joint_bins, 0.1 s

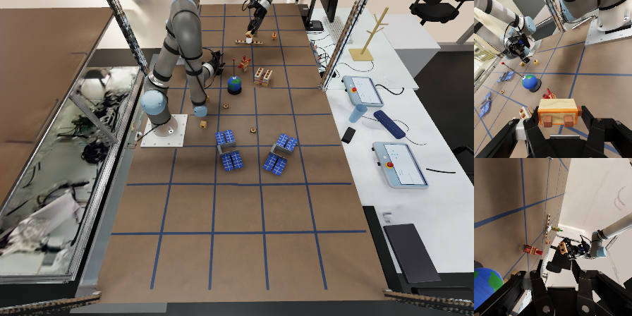R joints 103 -55 147 -255 -41 -119, 342 49 192, 43 88 -20, -14 29 95, 55. L joints -69 -119 -80 -116 68 -162, 522 317 192, -50 -59 -63, -36 81 -47, 75. Camera 434 -1131 991, -1 49 -87, 100 -1 -1

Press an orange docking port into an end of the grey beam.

128 128 128 128 128 128 161 130 128 131 130 131 129 102
